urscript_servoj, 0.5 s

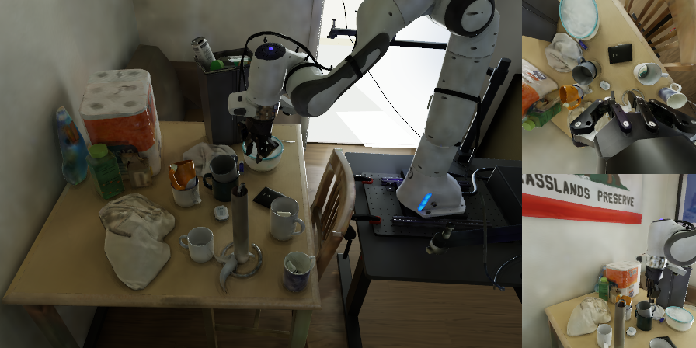R joints -29 5 40 -123 -14 130 -31, 562 84 279, 10 -11 -99, -76 64 -15, 37. Camera 529 982 1000, 1 -75 -66, -100 -3 2
servoj([-0.5047, 0.0827, 0.7063, -2.1441, -0.2492, 2.2703, -0.5363])
rq_move(148)

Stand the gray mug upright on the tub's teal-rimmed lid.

servoj([-0.1857, 0.4607, 0.3098, -1.8114, -0.4664, 2.1553, -0.6919])
rq_move(150)
